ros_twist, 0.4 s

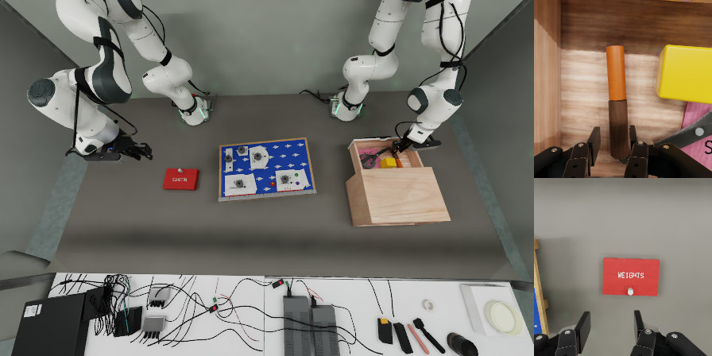R 502 -508 396, 0 1 -100, 0 -100 -1, 50. L 368 707 157, 11 3 -99, 12 -99 -2, 35. Camera 833 38 1054, -33 -4 -94, 0 100 -4

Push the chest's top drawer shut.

right_twist: {linear: {x: 0.000, y: 0.000, z: 0.000}, angular: {x: 0.00, y: 0.00, z: 0.00}}
right_gripper: {position: 0.050}
left_twist: {linear: {x: -0.151, y: -0.085, z: 0.070}, angular: {x: -0.21, y: 0.73, z: -0.11}}
left_gripper: {position: 0.016}
